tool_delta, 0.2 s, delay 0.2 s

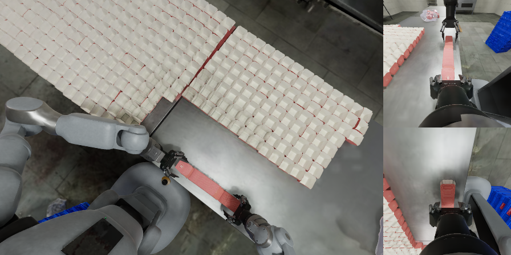R 161 924 -190, -29 94 19, -58 -1 -82, 75. L -40 928 -47, 56 73 -39, -56 -1 -83, 75. Camera 975, 0 99 15, 100 0 0

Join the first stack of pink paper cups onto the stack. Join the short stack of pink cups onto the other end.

R489496431501500500501 L521498432501501501501
